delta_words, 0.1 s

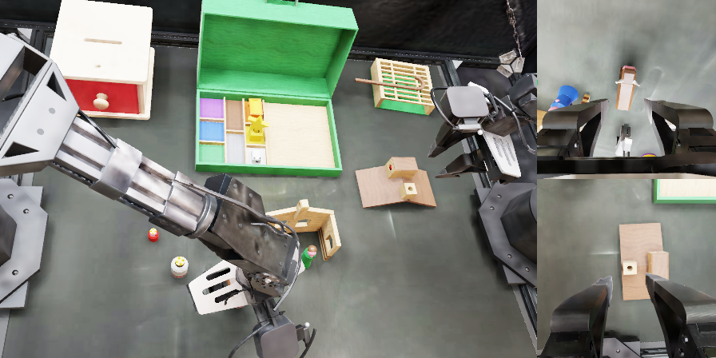R 378 549 366, -34 94 -4, -10 0 99, 32. L 76 662 196, -6 99 15, -90 1 -43, 40. Camera 700, 17 86 48, 98 -19 0

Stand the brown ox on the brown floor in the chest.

R tipaway 0 close 1 L left 3 down 7 away 1 tipleft 1 open 1
